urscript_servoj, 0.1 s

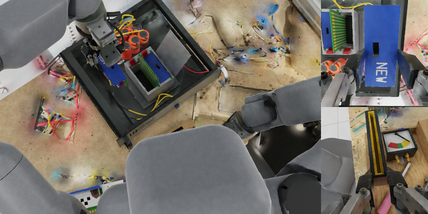R joints -146 -32 59 120 32 8 -20, 163 -70 70, -25 66 -70, 93 36 0, 20. L joints 112 68 -73 -92 -40 -25 66, 441 106 283, -16 -7 -98, -43 90 0, 41. Camera 4 45 1293, 28 -5 -96, -19 -98 0
servoj([-2.5463, -0.5654, 1.0353, 2.0932, 0.5579, 0.1437, -0.3509]) # right
rq_move(197) # right
servoj([1.9519, 1.1940, -1.2684, -1.5976, -0.6940, -0.4352, 1.1476]) # left
rq_move(135) # left

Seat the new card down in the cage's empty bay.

servoj([-2.5902, -0.5916, 1.0416, 2.0619, 0.5493, 0.1582, -0.3222]) # right
rq_move(255) # right
rq_move(255) # left
